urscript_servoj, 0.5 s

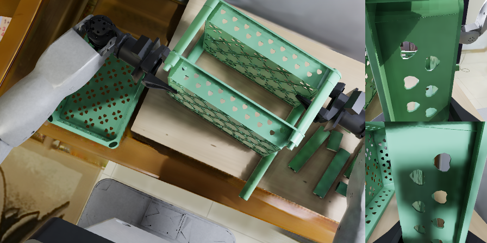R joints -7 -31 6 90 -31 -3 75, 555 -186 354, 17 98 -1, 98 -17 0, 44. L joints 9 35 -21 -97 35 2 79, 458 83 358, -18 -98 1, -98 18 1, 44. Camera 245 -19 1284, 14 6 -99, 40 -92 0
servoj([-0.1139, -0.5382, 0.0988, 1.5642, -0.5342, -0.0587, 1.3092]) # right
rq_move(130) # right
servoj([0.1510, 0.6037, -0.3666, -1.6902, 0.6173, 0.0347, 1.3874]) # left
rq_move(130) # left

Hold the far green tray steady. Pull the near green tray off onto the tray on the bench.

servoj([-0.1138, -0.5364, 0.0982, 1.5667, -0.5331, -0.0600, 1.3085]) # right
rq_move(255) # right
servoj([0.0935, 0.6341, -0.3485, -1.7517, 0.6286, 0.0346, 1.3674]) # left
rq_move(255) # left
